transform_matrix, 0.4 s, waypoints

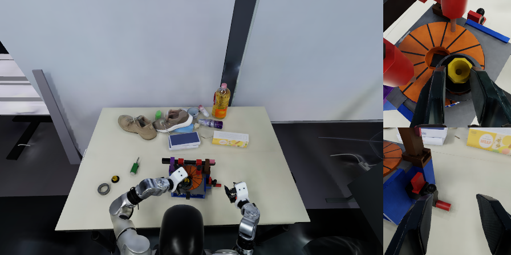R 323 -195 125, 84 40 -36, 43 -90 -2, 42. L 326 10 135, 51 -61 -61, -79 -60 -7, 22. Camera -84 -17 987, 66 2 -75, 7 -100 3
right matrix: 0.331 0.425 0.842 0.323 0.138 -0.905 0.403 -0.195 0.934 -0.017 -0.358 0.125; gripper: 0.042
left matrix: 0.325 -0.794 0.514 0.326 -0.516 -0.604 -0.607 0.010 0.793 -0.068 -0.606 0.135; gripper: 0.022

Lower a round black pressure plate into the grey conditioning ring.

right matrix: 0.331 0.424 0.843 0.323 0.136 -0.905 0.402 -0.195 0.934 -0.018 -0.357 0.126; gripper: 0.043
left matrix: 0.417 -0.800 0.432 0.327 -0.560 -0.600 -0.571 0.010 0.716 -0.004 -0.699 0.127; gripper: 0.000
